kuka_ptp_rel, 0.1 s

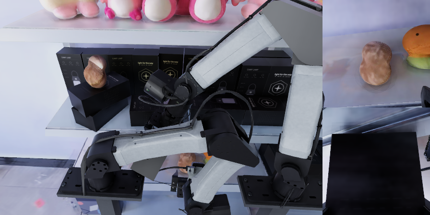R joints 62 100 51 -20 -5 79, 153 96 21, 9 35 -93, -25 -90 -36, 65. L joints -85 168 56 32 -75 -76, 181 -21 -178, 96 3 -26, 1 -100 -6, 98. Camera -315 60 499, 80 4 -59, 6 -100 0

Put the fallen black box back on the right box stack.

R: GRIP(49.6)
L: PTP_REL {A1 -0.24, A2 0.45, A3 -0.08, A4 0.00, A5 -0.04, A6 -0.02}
L: GRIP(98.1)
